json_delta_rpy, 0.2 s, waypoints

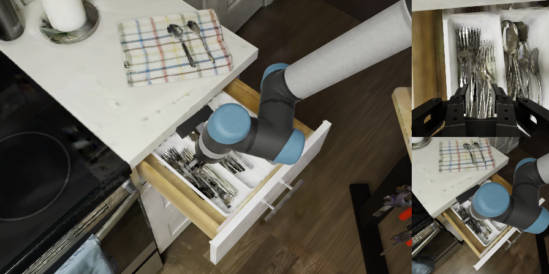R 725 -47 -65, 20 -23 -95, -75 -66 0, 29. Camera 715 465 877, 0 -52 -85, -100 1 -1

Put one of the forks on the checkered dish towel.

{"arm": {"position": {"x": 20.8, "y": -19.8, "z": -57.9}, "rotation": {"roll": -2.9, "pitch": 3.5, "yaw": -0.1}}}
